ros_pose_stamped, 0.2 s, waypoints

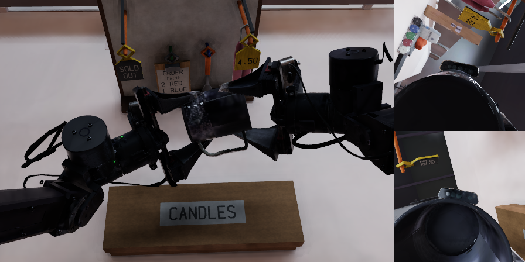R 396 -46 222, 27 91 -31, -24 -25 -94, 88. L 393 6 206, 52 -86 0, 43 26 86, 76. Camera 4 -1 721, 58 2 -82, 2 -100 -1
right_pose: {position: {x: 0.3958, y: -0.0463, z: 0.2216}, orientation: {x: -0.789, y: 0.181, z: -0.038, w: 0.586}}
right_gripper: {position: 0.0883}
left_pose: {position: {x: 0.3928, y: 0.0062, z: 0.2062}, orientation: {x: 0.610, y: 0.361, z: 0.005, w: 0.706}}
left_gripper: {position: 0.0758}

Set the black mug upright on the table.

right_pose: {position: {x: 0.3996, y: -0.0469, z: 0.2202}, orientation: {x: -0.789, y: 0.185, z: -0.044, w: 0.584}}
right_gripper: {position: 0.0892}
left_pose: {position: {x: 0.3926, y: 0.0062, z: 0.2062}, orientation: {x: 0.610, y: 0.361, z: 0.005, w: 0.706}}
left_gripper: {position: 0.0347}
